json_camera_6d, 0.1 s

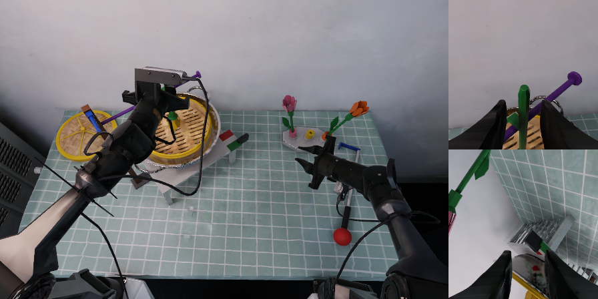R 221 16 751, -50 -26 83, -27 95 14, 25. L -141 -153 633, 9 -64 77, 99 12 -2, 27. Camera 849, 0 -50 -87
{"right": {"position": [0.221, 0.016, 0.751], "rotation": [0.824, 0.157, 0.544, -0.274, 0.951, 0.141], "gripper": 0.025}, "left": {"position": [-0.141, -0.153, 0.633], "rotation": [0.085, -0.762, -0.642, 0.992, 0.124, -0.015], "gripper": 0.027}}

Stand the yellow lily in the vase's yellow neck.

{"right": {"position": [0.221, 0.016, 0.751], "rotation": [0.824, 0.157, 0.544, -0.274, 0.952, 0.140], "gripper": 0.026}, "left": {"position": [-0.140, -0.155, 0.632], "rotation": [0.083, -0.759, -0.646, 0.991, 0.130, -0.026], "gripper": 0.027}}
